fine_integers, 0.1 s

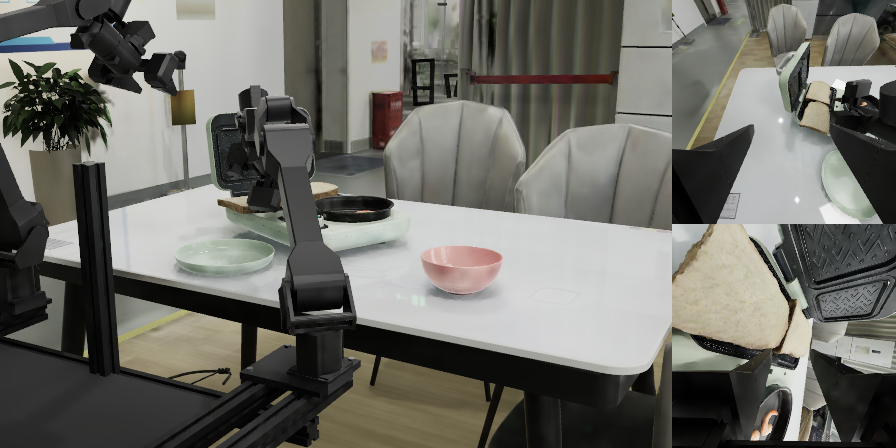R 521 127 116, 79 27 -55, 55 9 83, 45. L 351 301 302, 79 1 -61, 0 -100 -2, 86. Camera -827 -832 427, 83 51 -24, 52 -85 -1
52131,12727,11647,14809,18806,10766,4494,35089,30089,30224,-28077,69,-13756,8600

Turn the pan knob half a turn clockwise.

51368,12473,11238,15066,18967,10419,4496,35084,30086,30221,-28076,64,-13756,8600
